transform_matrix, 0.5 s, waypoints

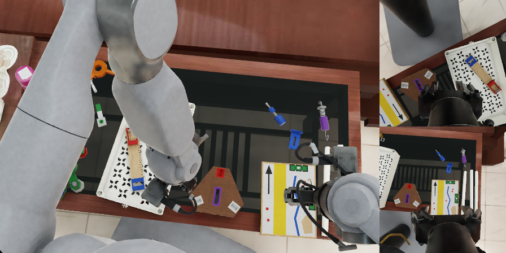R 345 -188 250, 15 7 -99, 42 -91 0, 88. L 264 97 128, 0 1 -100, 13 99 1, 47. Camera 120 -5 1193, 26 12 -96, 43 -90 0
right matrix: 0.895 0.420 0.153 0.345 0.413 -0.908 0.073 -0.188 0.169 -0.002 -0.986 0.250; gripper: 0.088
left matrix: -0.992 0.128 0.004 0.264 0.128 0.992 0.006 0.097 -0.004 0.007 -1.000 0.128; gripper: 0.047

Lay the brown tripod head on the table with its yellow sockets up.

right matrix: 0.895 0.420 0.152 0.345 0.413 -0.908 0.074 -0.188 0.170 -0.003 -0.986 0.250
left matrix: -0.704 0.710 0.000 0.263 0.710 0.704 0.004 0.031 0.003 0.003 -1.000 0.097; gripper: 0.046
